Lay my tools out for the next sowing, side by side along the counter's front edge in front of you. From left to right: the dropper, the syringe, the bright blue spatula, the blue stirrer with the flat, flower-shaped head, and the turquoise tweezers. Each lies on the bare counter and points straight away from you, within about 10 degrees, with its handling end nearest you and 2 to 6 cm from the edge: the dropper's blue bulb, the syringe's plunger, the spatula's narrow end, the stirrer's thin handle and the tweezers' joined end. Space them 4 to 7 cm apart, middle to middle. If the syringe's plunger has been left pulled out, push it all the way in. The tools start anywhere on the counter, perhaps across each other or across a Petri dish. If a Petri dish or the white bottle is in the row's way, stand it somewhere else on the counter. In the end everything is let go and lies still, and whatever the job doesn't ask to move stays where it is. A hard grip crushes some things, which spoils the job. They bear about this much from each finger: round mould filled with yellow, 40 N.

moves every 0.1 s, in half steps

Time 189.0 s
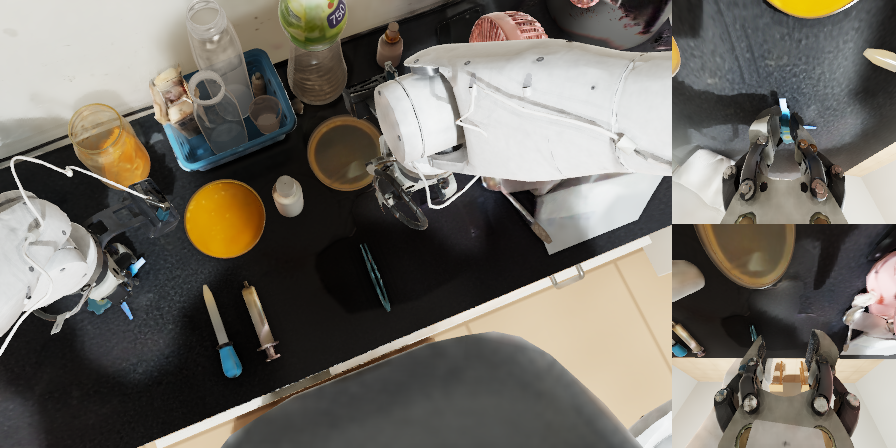C575 R526701314499600500592501538060e574583283 L429718288507600507565501424010e417596231

L500480500
L513462500500510500491
L525450499500518500491
L562462495499544502491
L592482492499568504491
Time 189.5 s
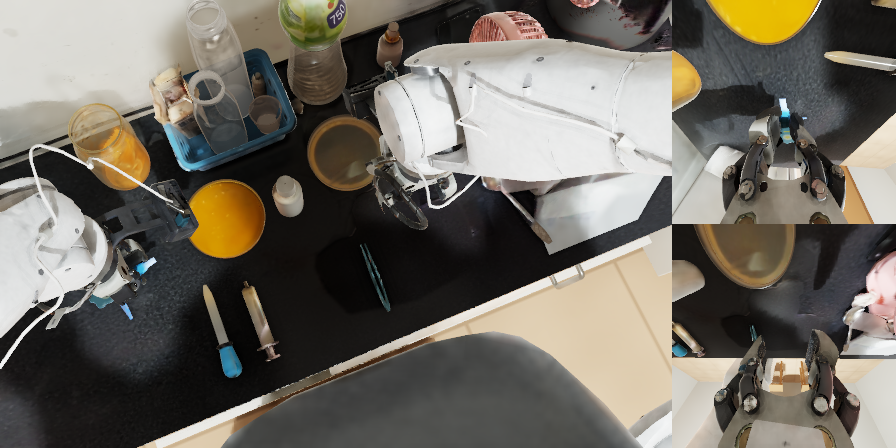C575 R526701314499600500592501538060e574583283 L437710287506600505545501411010e420591230

L619496485498580501491e520506523
L625498487499584502491e519514527
L632500484499586502491
L632500483499588502491
L630502482499588502491
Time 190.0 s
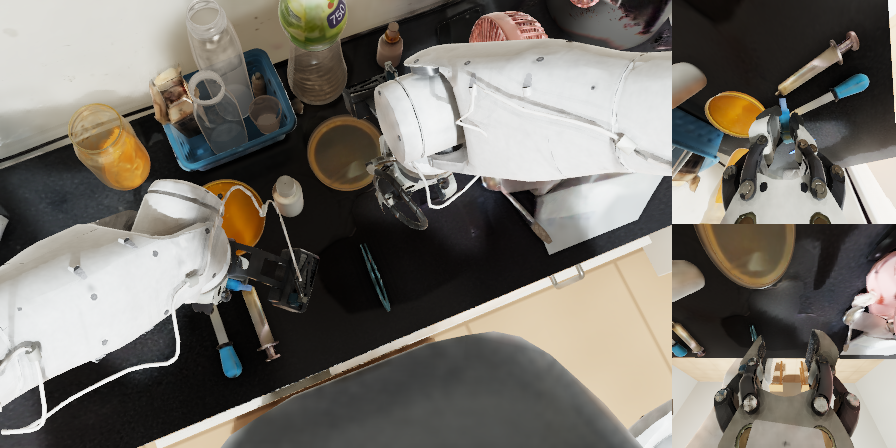C575 R526701314499600500592501538060e574583283 L468709284504600500468501405010e429594239

L628504481499586502491
L628510481499586502491
L628514483501586502491
L611516485502572501491
L594516486501560498491e572510525
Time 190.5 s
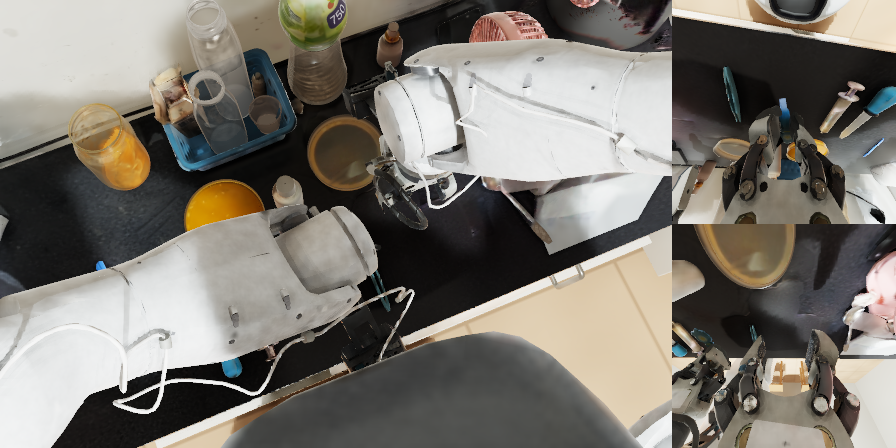C575 R526701314499600500592501538060e574583283 L498712281501600500412501452010e443600248

L554512493500534500491e564488510
L519506499501514502491
L501502504
Le511492499
Le509492498
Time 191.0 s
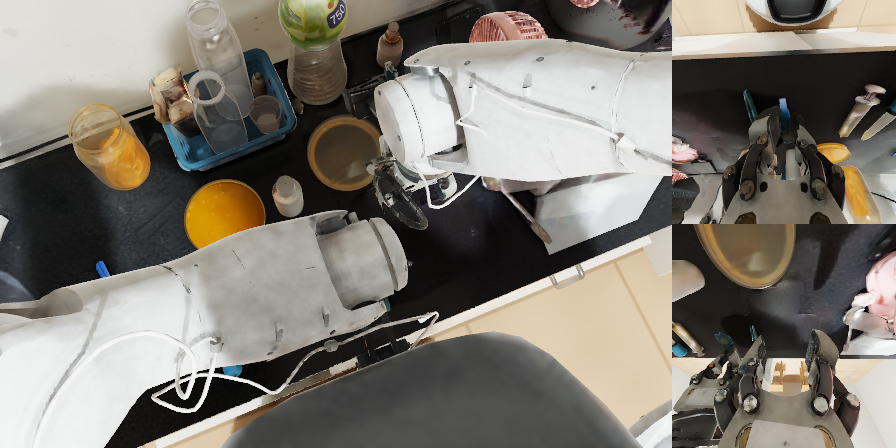C575 R526701314499600500592501538060e574583283 L504713280501600500407501462010e451599250

hold
hold
hold
L498504501500504500491
L498508501500508500491
L499520502498506499491e527496502
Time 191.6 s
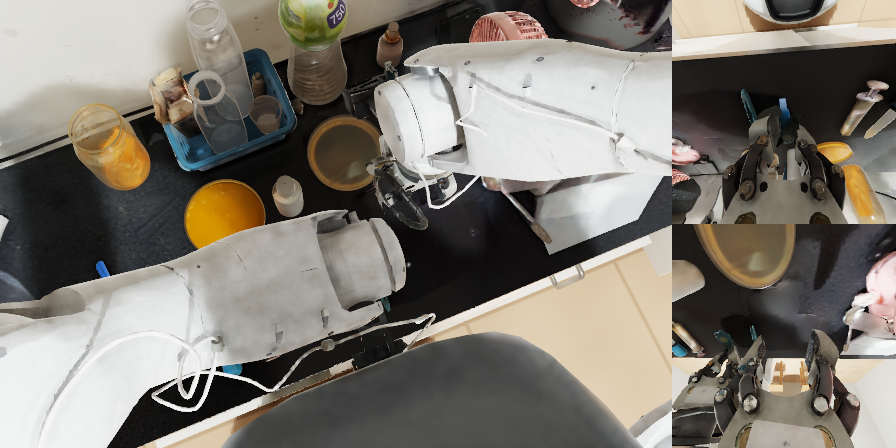C575 R526701314499600500592501538060e574583283 L504715280501600500406501466010e452599250

L500530500498504499491e532500505
L495524503501502502517
L498516501501500502517
L500508500500500500513
hold
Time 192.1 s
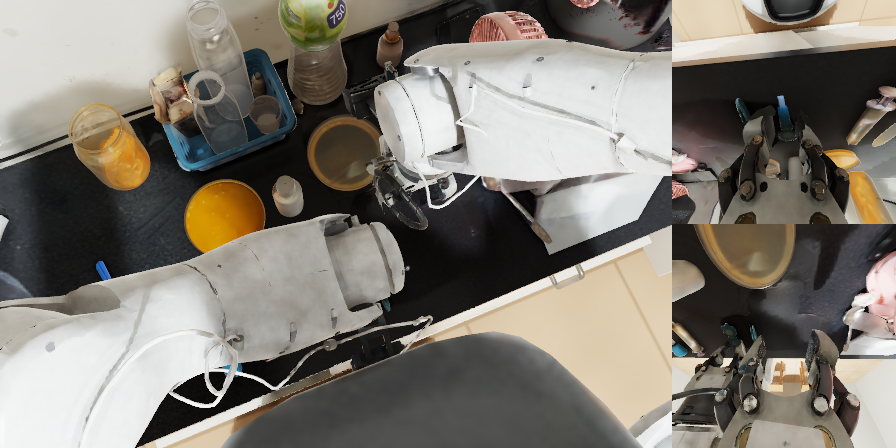C575 R526701314499600500592501538060e574583283 L503719281501600500406501467025e456599250

hold
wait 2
L500490500
L500478500
L491458502500500500511
L483446501500498500511
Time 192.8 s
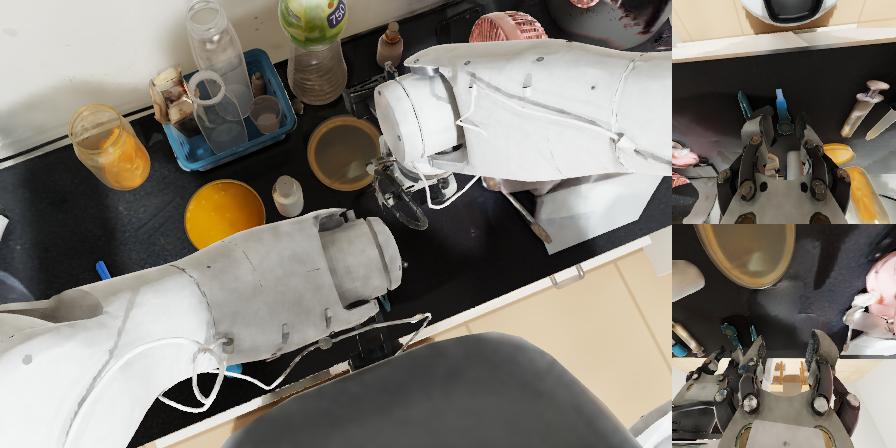C575 R526701314499600500592501538060e574583283 L502713281501600499406501466032e453596248

L442464506502494501507e475454472
L408486506502492501500e463462470
L372496508499490502500
L366498509499488502500
L362500508499486502500
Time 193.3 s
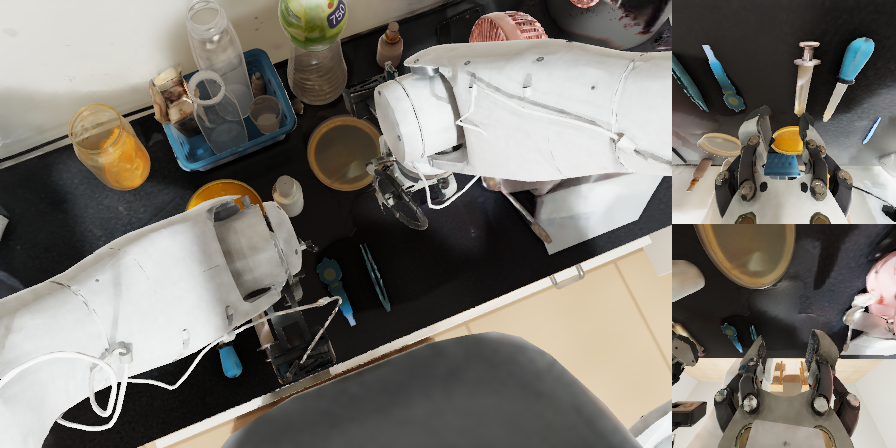C575 R526701314499600500592501538060e574583283 L479710283501600500408501460036e442589242

L365500506500486500500
L362500508500486500500
L363500506500486500500
L364502510500486500500
L364504510499486502500
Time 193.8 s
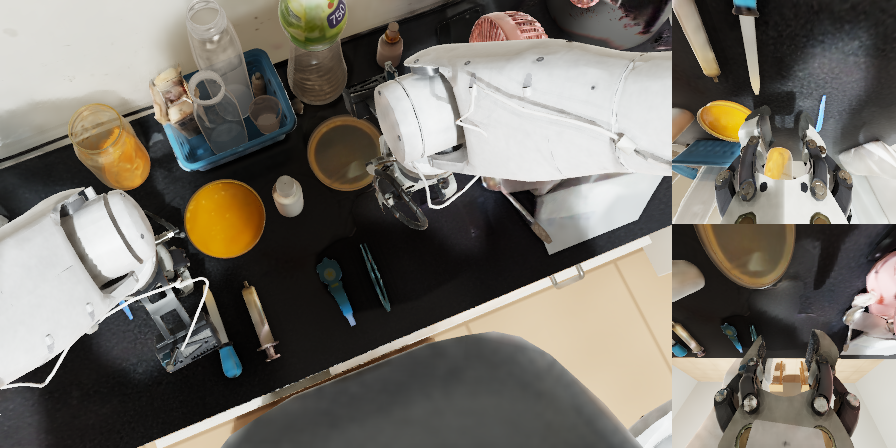C575 R526701314499600500592501538060e574583283 L441710285501600500413501450036e427588233

L381506509499486502500
L398508506500488500500e458522481
L438506505500494500500e469518487
L473506500
L496502501
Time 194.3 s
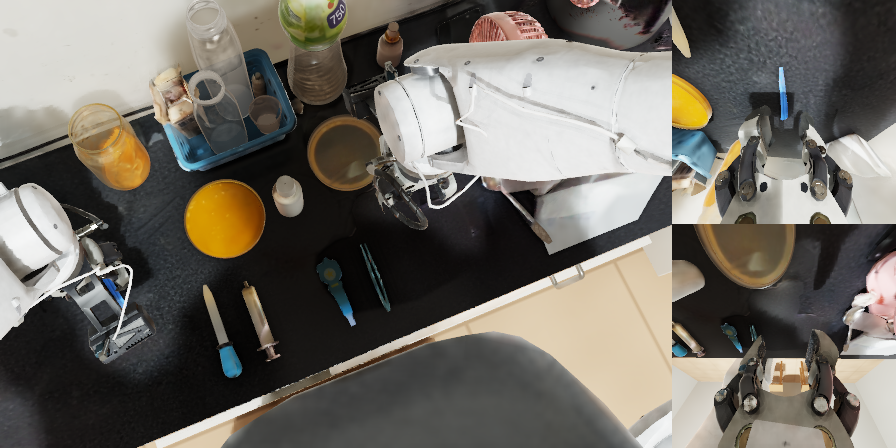C575 R526701314499600500592501538060e574583283 L423712286501600500417501445036e420592230

hold
hold
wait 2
L500506500500498500500
L501510502
L501510502500496500500
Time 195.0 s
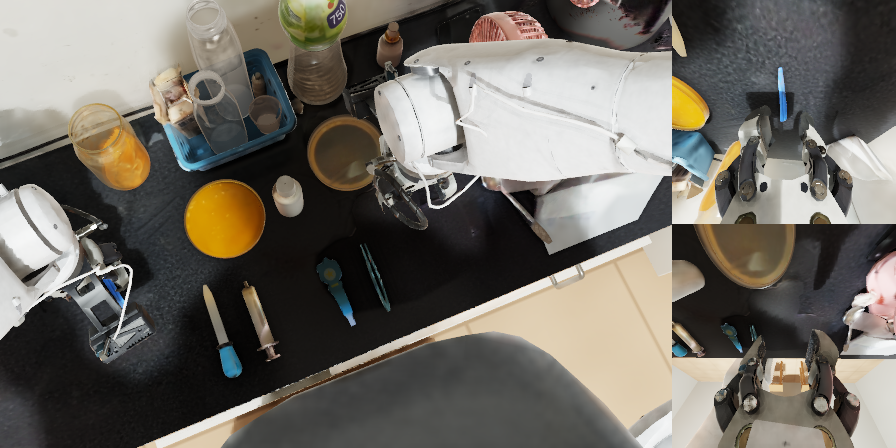C575 R526701314499600500592501538060e574583283 L423713286501600500417501444036e419593231

L501510504
L501512504500496500500
L501512502
L501512502
L501512502
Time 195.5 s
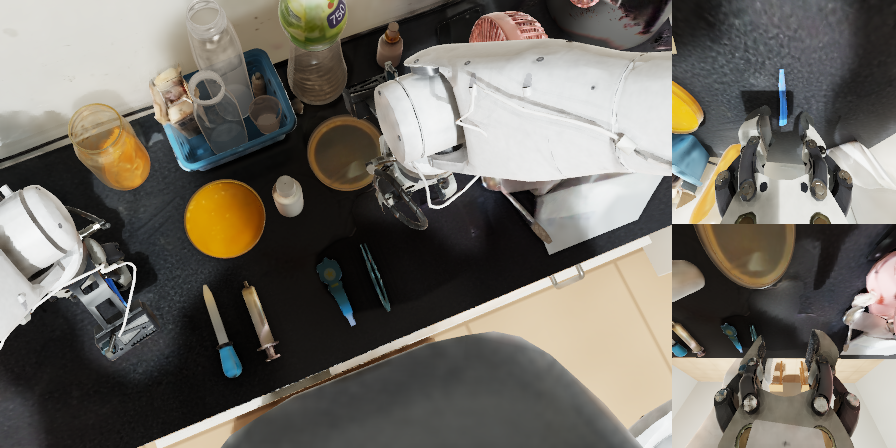C575 R526701314499600500592501538060e574583283 L423716287501600500419501442036e419595232

L501510502
L501510502
L501512502
L503510503
L503508503
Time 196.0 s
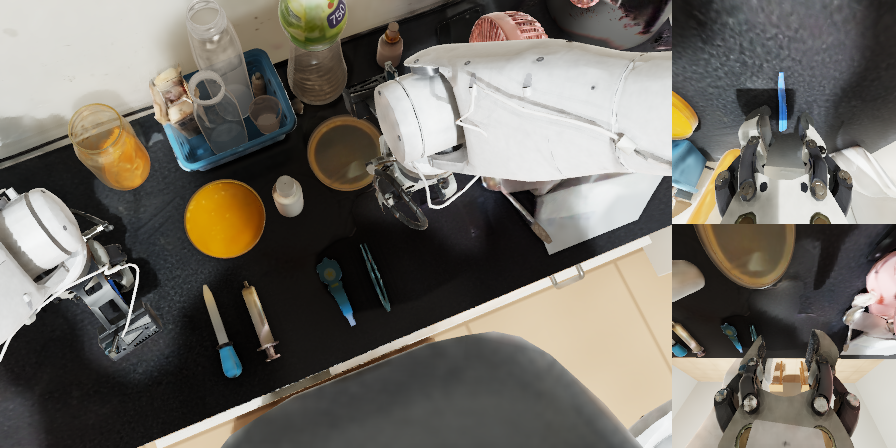C575 R526701314499600500592501538060e574583283 L423719287501600500419500442036e419597233

L501506502
L502508501
L501508502
L501506502
L500500500
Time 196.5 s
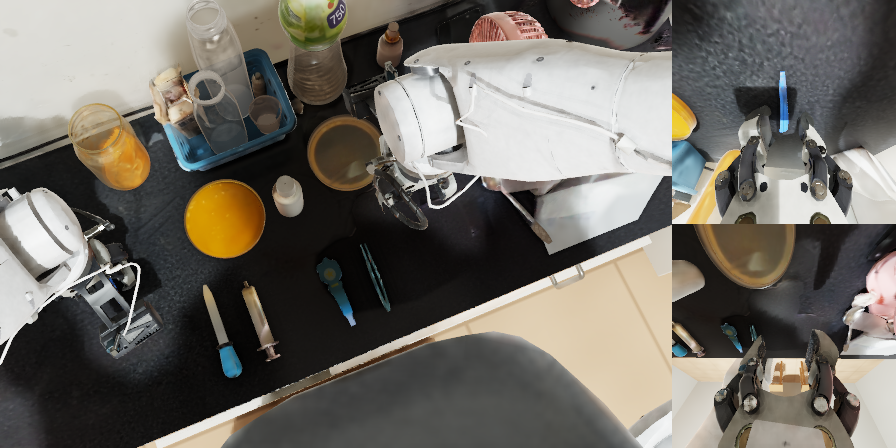C575 R526701314499600500592501538060e574583283 L423720287501600500419501442036e419597234

L500500500
hold
hold
L500500500500500500463
L500500500500500500463
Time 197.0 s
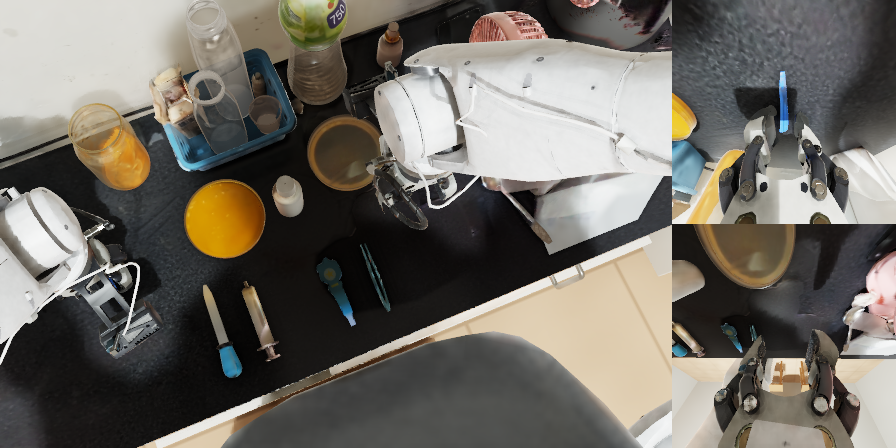C575 R526701314499600500592501538060e574583283 L423720287501600500419501442016e419597234

L500500500500500500477
L500500500500500500490
L500500500500500500490
L500500500500500500490
L500490500
L500480500
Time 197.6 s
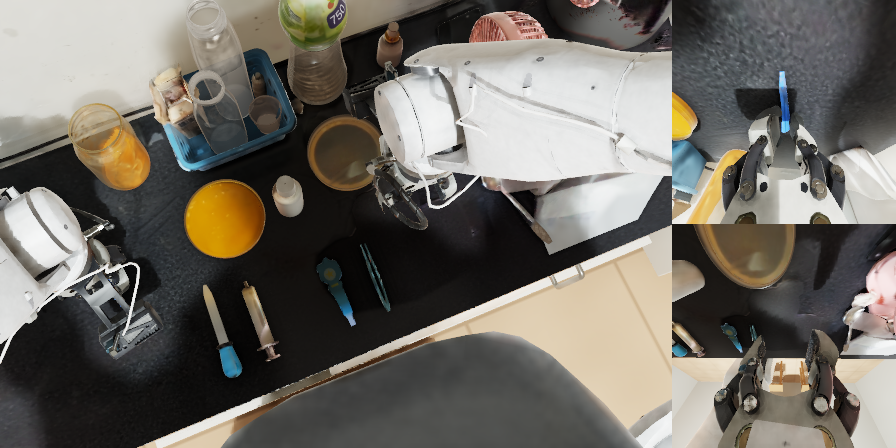C575 R526701314499600500592501538060e574583283 L423719287501600500419501442010e419596234

L513458500
L526440497500502500490
L568454497502508501490
L599476496502510501490
L627492487500514500490
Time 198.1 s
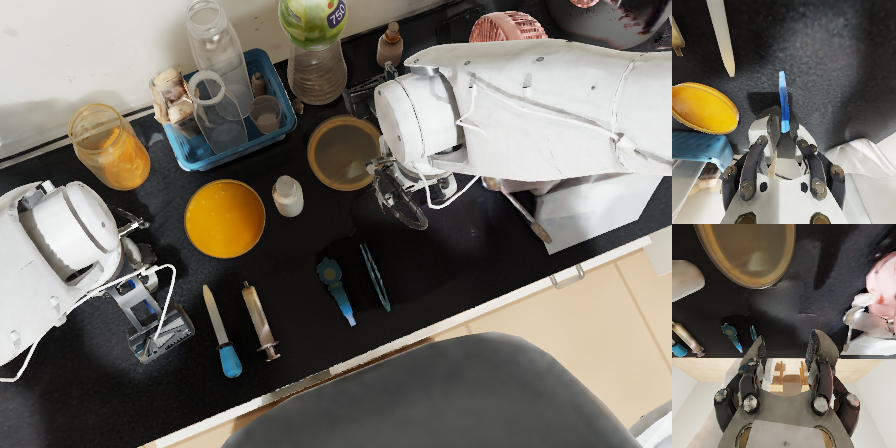C575 R526701314499600500592501538060e574583283 L438710286501600500416500445010e424590233

L631496488500516500490
L636498486501516498490e536502525
L633498487500514500490e542504529
L634506483500516500490
L634510485500516500490
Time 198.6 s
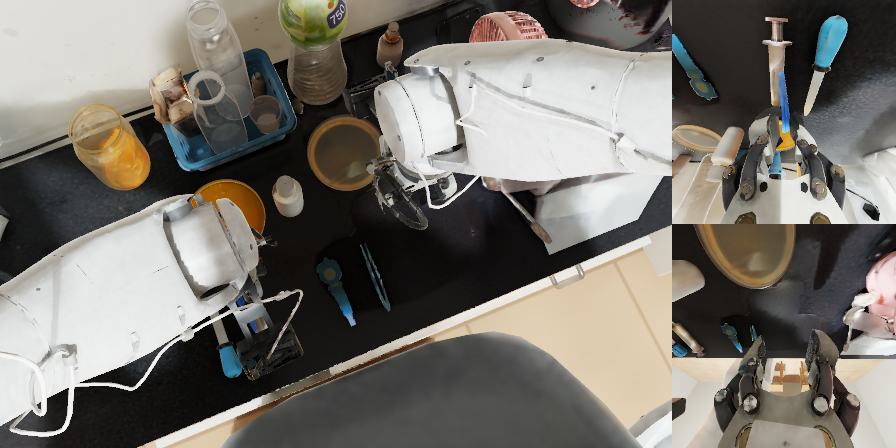C575 R526701314499600500592501538060e574583283 L472710283500600500410500456010e435590240

L615516486498514499490
L598520491501512498490
L557514496e553500518
L526508497e542490506
L500500506
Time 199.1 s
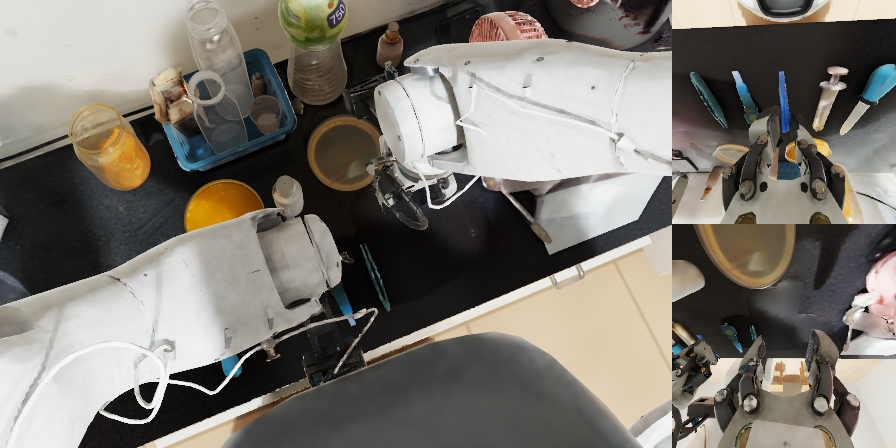C575 R526701314499600500592501538060e574583283 L488714281501600500408501462010e447592246

hold
hold
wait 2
L497504503
L496510507
L498522506
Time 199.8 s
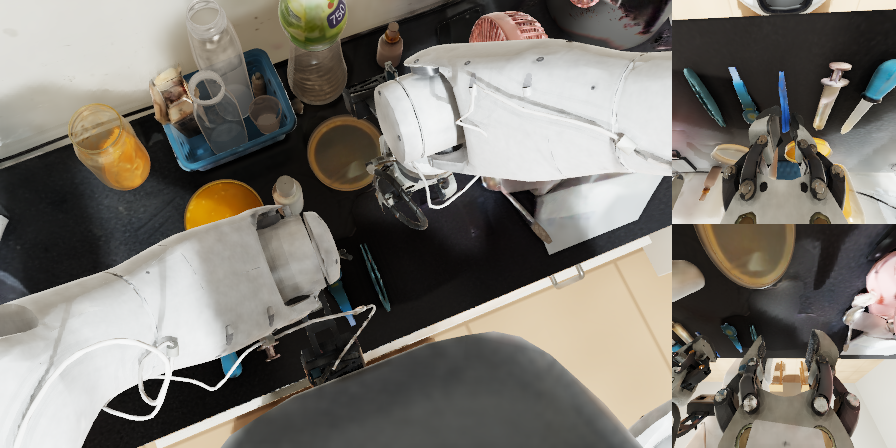C575 R526701314499600500592501538060e574583283 L488715282501600500408501462010e448592246

L499530504e513518512
L498526501500500500516e512512510
L498516501499500502516
L500508500500500500513
hold
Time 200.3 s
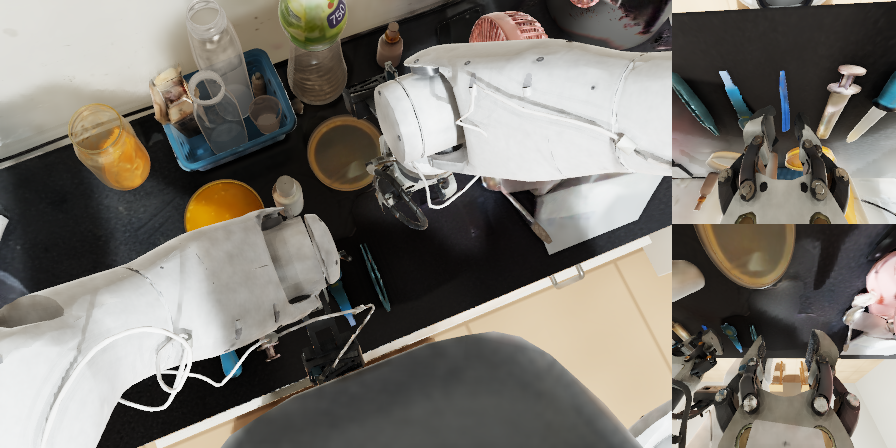C575 R526701314499600500592501538060e574583283 L488719283501600500408501462025e450595248

hold
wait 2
L500492500
L500484500
L498450499
L497420497
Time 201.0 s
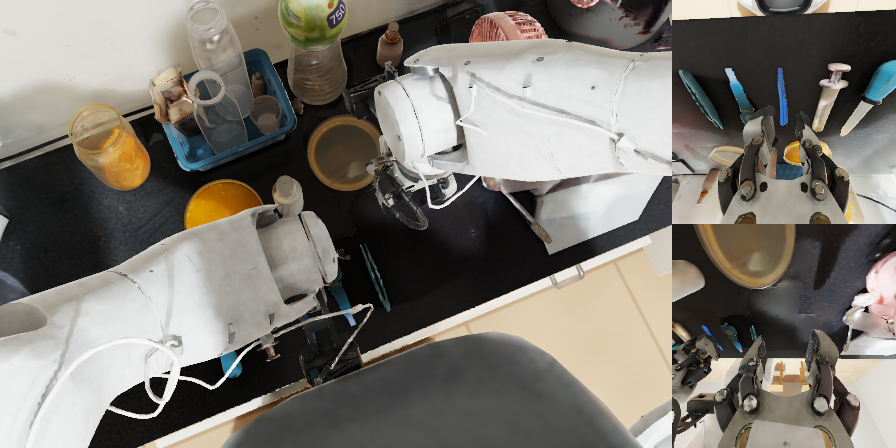C575 R526701314499600500592501538060e574583283 L487713282501600500408501462025e448591244

L469398487502500501540
L439392472502500501540
L409404456502500501540
L390422447502500501540e438434392
L383456438500498500540e438456400
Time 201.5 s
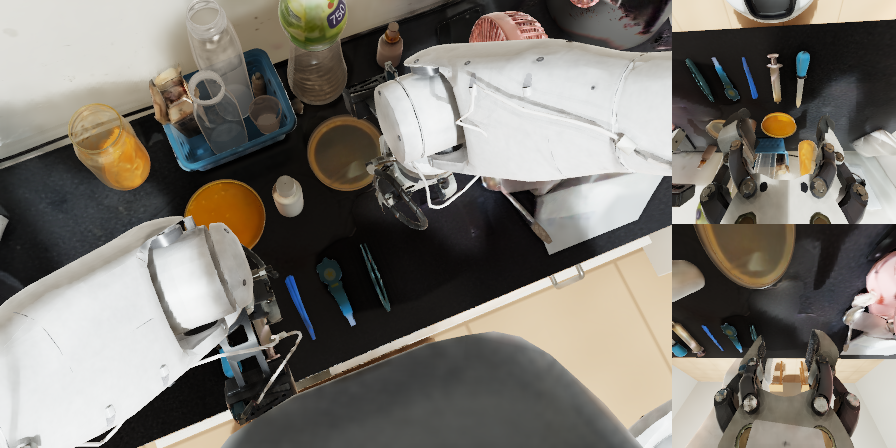C575 R526701314499600500592501538060e574583283 L467691272501600500407501463092e435574224

L381480438501498502535
L391494439500498500519
L402498444498498499507
L435498464
L466498480e475504470
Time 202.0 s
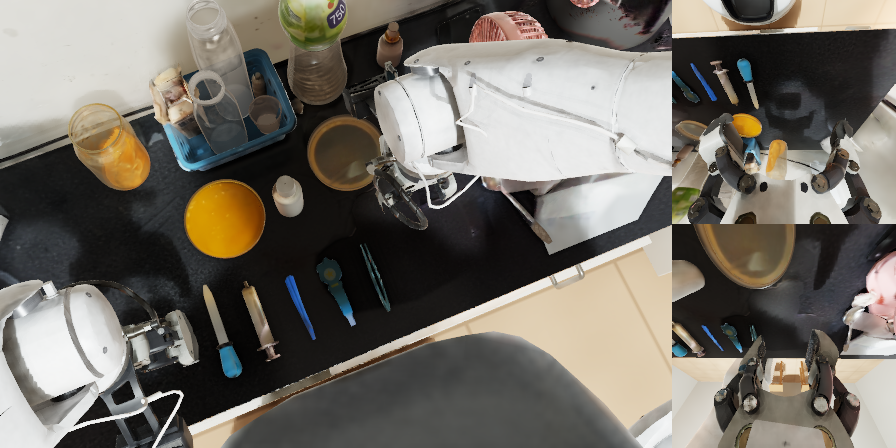C575 R526701314499600500592501538060e574583283 L444690260500600500408500462119e424571207

L488498492e484506485
L497500497
hold
hold
hold
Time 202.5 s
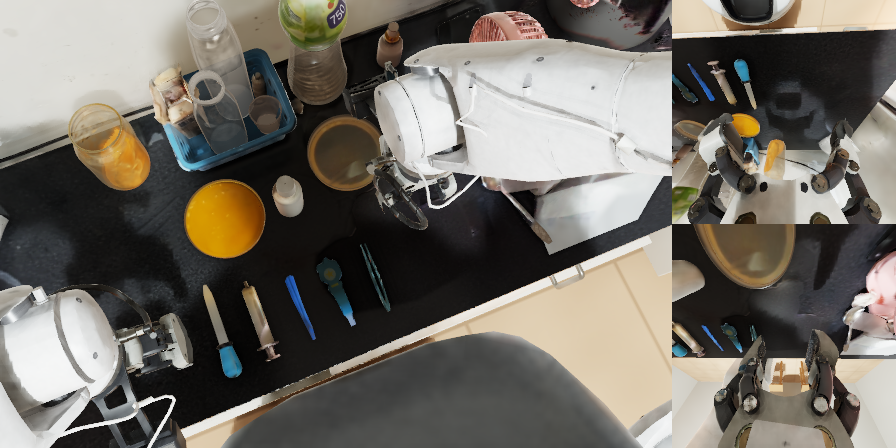C575 R526701314499600500592501538060e574583283 L443690259501600500408501462119e422572205

hold
hold
hold
hold
hold
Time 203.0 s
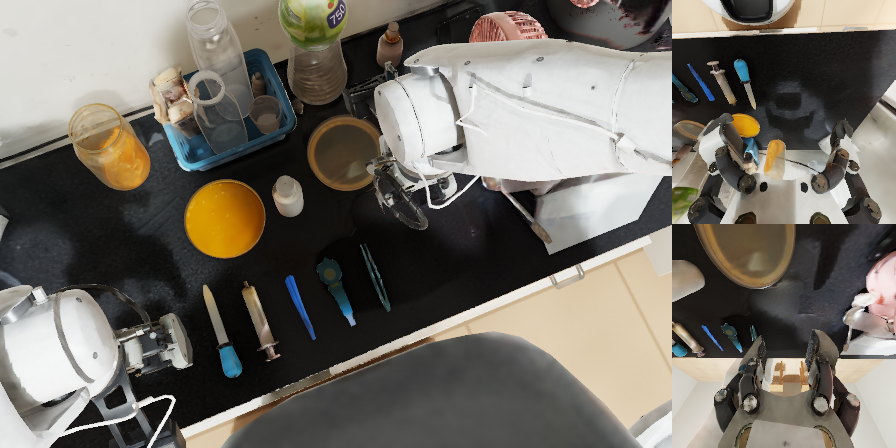C575 R526701314499600500592501538060e574583283 L443690259501600500408500462119e422572205

hold
hold
hold
hold
hold
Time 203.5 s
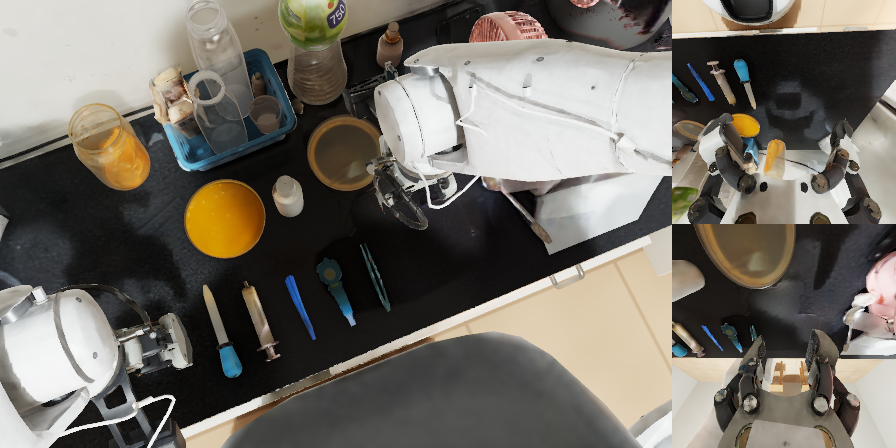C575 R526701314499600500592501538060e574583283 L443690259501600500408500462119e422572205

done
